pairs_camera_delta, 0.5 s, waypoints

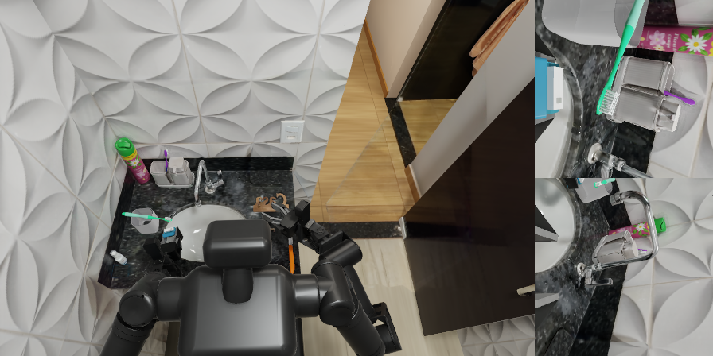R 7 120 1148, -77 -38 51, 63 -57 53, 50. L -369 211 1232, -10 -62 78, 97 -23 -6, 45. Camera 1223, 2 -52 -86

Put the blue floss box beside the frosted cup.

R: position x=+0 y=-1 z=-1 rotation rx=+0.1 ry=+0.0 rz=+0.0 grip=-1 | L: position x=-74 y=+33 z=-8 rotation rx=+1.7 ry=-9.5 rz=+2.0 grip=-7
